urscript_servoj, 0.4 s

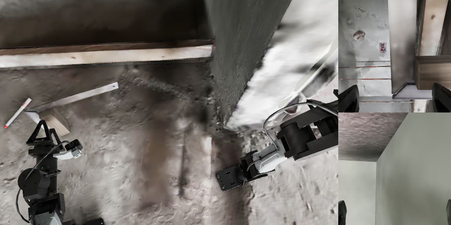R joints -97 94 82 -88 -57 78, 106 -588 224, 84 -1 -54, 1 100 -1, 98. L joints -5 51 10 42 7 91, 316 262 213, 98 -20 3, 3 1 -100, 71. Camera -79 10 969, 38 -14 -91, -35 -94 0
servoj([-1.6912, 1.6436, 1.4327, -1.5316, -0.9914, 1.3528]) # right
rq_move(0) # right
servoj([-0.0862, 0.8863, 0.1737, 0.7389, 0.1160, 1.5832]) # left
rq_move(71) # left

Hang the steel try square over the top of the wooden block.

servoj([-0.0843, 0.8676, 0.1567, 0.7245, 0.1200, 1.5807]) # left
rq_move(69) # left
